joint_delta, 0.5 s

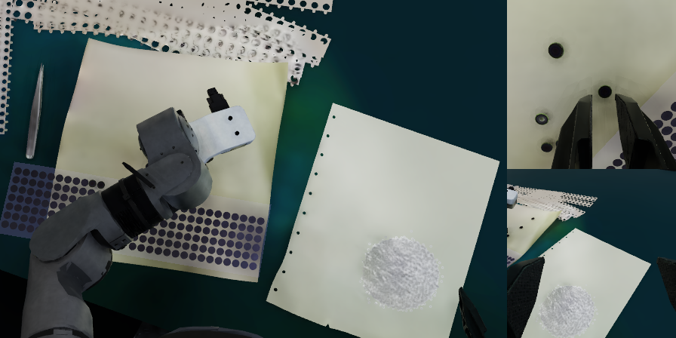R joints 22 -20 -68 -36 32 43 74, 166 -275 175, 88 40 -26, 40 -92 -6, 82. L joints -63 25 -52 11 20 84 -75, 302 70 17, 6 -11 -99, -87 -50 0, 16. Camera 103 -18 960, 21 2 -98, 8 -100 0

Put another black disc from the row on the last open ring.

L503589486419489474456504
